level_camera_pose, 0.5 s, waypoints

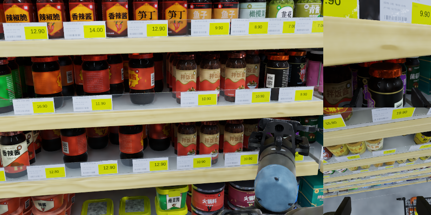R 996 359 733, 0 87 49, 100 2 -2, 88. L 311 326 832, 35 -2 94, 94 -1 -35, 68. Camera 236, 0 29 96, 100 1 0
R749590433500587549600502498088 L578582458535498594594499465068

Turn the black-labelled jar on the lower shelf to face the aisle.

L581582466535498594594499465069
